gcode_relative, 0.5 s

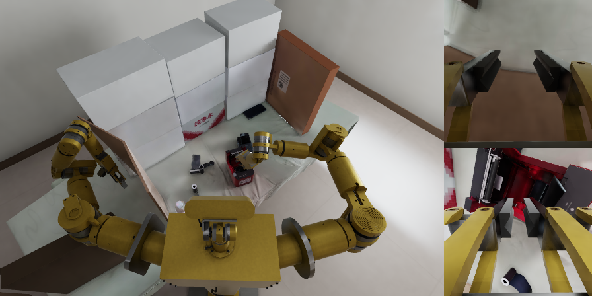R 464 -82 157, 45 18 -87, -64 -62 -46, 13. L 285 489 254, -9 -4 -100, 57 82 -8, 45. Camera -193 -15 1255, 56 2 -83, 2 -100 -1

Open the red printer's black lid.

T1 G91 G1 X3.5 Y-12.5 Z0.8 A7.1 B3.5 C-14.6 S14.1
T2 G91 G1 X0.0 Y0.0 Z0.0 A0.0 B0.0 C0.0 S45.2
